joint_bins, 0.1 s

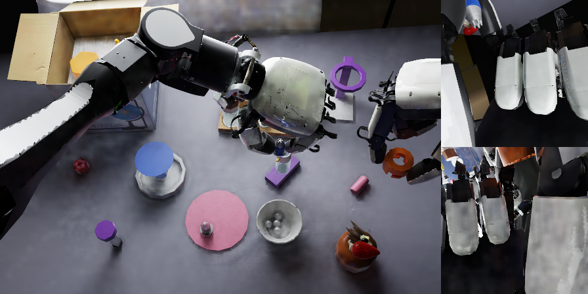R joints -27 -58 94 -86 66 38, 406 -190 145, -70 52 -48, -60 -80 0, 31, tips 40 99 68, 43 42 73, 22 73 5, 37 71 -9, 48 71 -25. L joints 10 -96 106 111 -62 -23, 452 -43 112, -61 2 -79, -3 -100 0, 12, tips 45 -89 67, 44 -50 70, 22 -72 11, 34 -72 -3, 47 -70 -18. Camera 136 -7 712, 47 7 -88, 1 -100 -8

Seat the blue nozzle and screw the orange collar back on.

128 128 128 128 128 128 61 128 128 128 128 128 128 128 128 128 128 128 128 128 128 128 129 127 130 127 127 129 5 128 128 128 128 128 128 128 128 128 128 128 128 128 128 128
